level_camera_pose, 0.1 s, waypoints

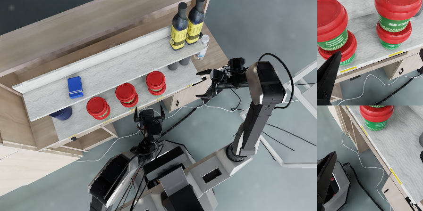R 188 888 367, -92 39 7, 7 0 100, 105. L -43 870 245, -9 38 92, 100 0 10, 99. Camera 1117, 0 96 29, 100 0 0
R547722342408539507507500600105 L489718311491538592600500510099

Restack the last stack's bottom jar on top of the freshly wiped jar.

R547722342408539507508501600106 L480711299491537593599499510100
